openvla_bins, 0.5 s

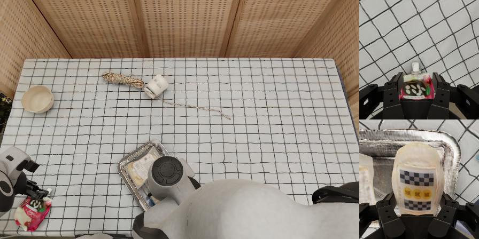R -58 253 798, -10 44 90, 60 75 -30, 68. L -464 227 762, 6 42 90, 87 43 -26, 48. Camera 874, 0 -37 -93

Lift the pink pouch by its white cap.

128 128 128 128 128 128 85 128 128 128 128 128 128 145
